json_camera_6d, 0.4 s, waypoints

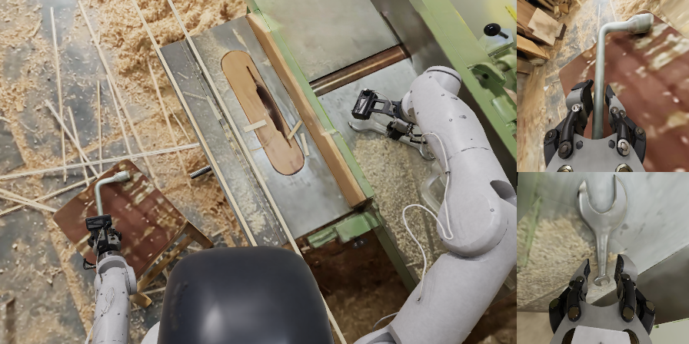R 345 -117 1048, -3 14 99, 41 -90 14, 46. L -491 168 1278, -43 -57 70, 89 -16 42, 19. Camera 1002, 6 -27 -96
{"right": {"position": [0.345, -0.117, 1.048], "rotation": [-0.914, -0.406, 0.028, 0.406, -0.903, 0.141], "gripper": 0.046}, "left": {"position": [-0.491, 0.168, 1.278], "rotation": [0.124, -0.807, -0.577, 0.895, -0.161, 0.417], "gripper": 0.019}}

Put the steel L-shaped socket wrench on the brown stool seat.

{"right": {"position": [0.345, -0.115, 1.049], "rotation": [-0.915, -0.403, 0.030, 0.403, -0.904, 0.146], "gripper": 0.046}, "left": {"position": [-0.494, 0.173, 1.280], "rotation": [0.127, -0.815, -0.566, 0.895, -0.152, 0.419], "gripper": 0.000}}
